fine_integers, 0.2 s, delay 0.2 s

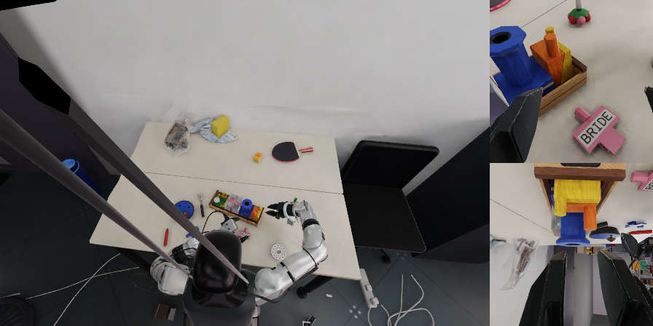R 332 -152 120, 23 75 -62, -95 30 0, 23. L 255 -45 79, 51 -79 -34, -84 -53 -4, 82. Camera -119 -57 1012, 62 3 -79, 8 -100 3
33173,-15174,11999,-13788,18792,6683,2263,25494,-4452,7927,19234,-10915,13805,8190

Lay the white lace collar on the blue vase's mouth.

32953,-20951,14756,-13768,18664,6282,2213,21117,-14723,5568,16058,-15217,9978,8259
